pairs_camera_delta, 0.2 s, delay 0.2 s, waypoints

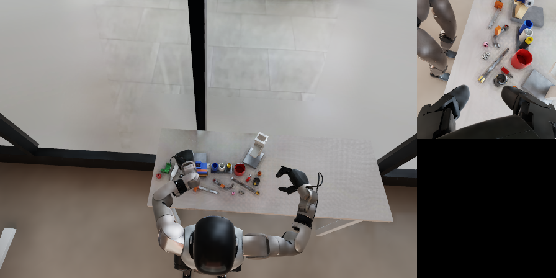R 314 191 1112, -64 33 69, -13 -93 33, 41, tips -13 58 129, -14 108 127, -47 42 59. L -79 120 1213, 18 44 88, -16 -87 47, 17, tips 5 72 123, 6 95 129, 45 42 56. Camera 1254, 1 -48 -88

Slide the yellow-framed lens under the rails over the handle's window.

R: position x=+0 y=-1 z=+0 grip=-2 thumb thumb_x=+0 thumb_y=-1 thumb_z=+0 index index_x=+0 index_y=+1 index_z=+0 | L: position x=+2 y=+4 z=-1 rotation rx=-0.5 ry=+0.4 rz=+0.7 grip=-17 thumb thumb_x=+0 thumb_y=+0 thumb_z=+0 index index_x=+0 index_y=+0 index_z=+0
